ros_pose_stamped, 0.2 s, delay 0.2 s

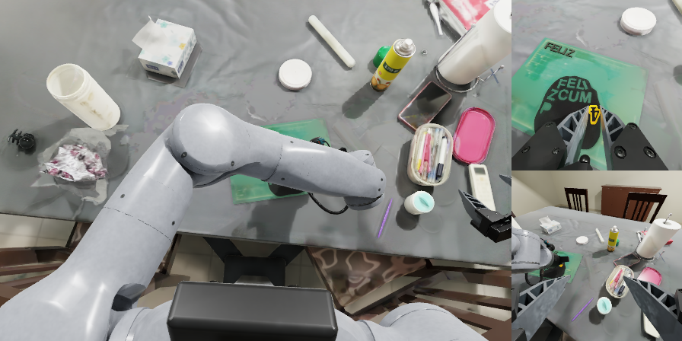R 250 -399 302, 75 30 -59, 37 -93 0, 82. L 366 -125 50, 43 27 -86, 53 -85 0, 17. Camera 103 0 825, 28 2 -96, 5 -100 0
right_pose: {position: {x: 0.2499, y: -0.3990, z: 0.3024}, orientation: {x: -0.875, y: -0.167, z: -0.446, w: 0.085}}
right_gripper: {position: 0.0821}
left_pose: {position: {x: 0.3656, y: -0.1250, z: 0.0502}, orientation: {x: -0.928, y: -0.266, z: -0.252, w: 0.071}}
left_gripper: {position: 0.0168}

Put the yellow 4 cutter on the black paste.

left_pose: {position: {x: 0.3654, y: -0.1240, z: 0.0405}, orientation: {x: -0.927, y: -0.267, z: -0.253, w: 0.073}}
left_gripper: {position: 0.0090}
